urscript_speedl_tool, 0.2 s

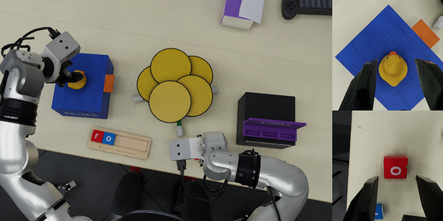R 97 806 80, -4 100 -1, -8 1 100, 43. L -229 691 274, 34 89 30, 67 0 -74, 44. Camera 846, 0 97 24, 100 0 0

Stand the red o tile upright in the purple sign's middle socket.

speedl(in_tool([-0.004, -0.001, 0.023, 0.00, 0.00, 0.00]), a=5) # right
rq_move(122) # right
speedl(in_tool([0.000, 0.000, 0.000, 0.00, 0.00, 0.00]), a=5) # left
rq_move(120) # left
